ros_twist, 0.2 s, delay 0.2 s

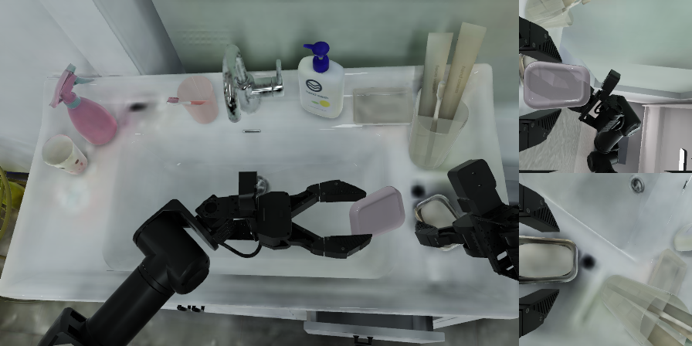R 399 -209 31, 41 23 -88, 50 -87 0, 84. L 354 -57 170, 7 -100 -6, -99 -8 13, 69. Camera 148 6 869, 37 15 -92, 5 -99 -14

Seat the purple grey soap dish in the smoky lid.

right_twist: {linear: {x: -0.001, y: 0.003, z: -0.005}, angular: {x: 0.03, y: -0.01, z: 0.01}}
right_gripper: {position: 0.057}
left_twist: {linear: {x: 0.000, y: 0.000, z: 0.000}, angular: {x: 0.00, y: 0.00, z: 0.00}}
left_gripper: {position: 0.057}
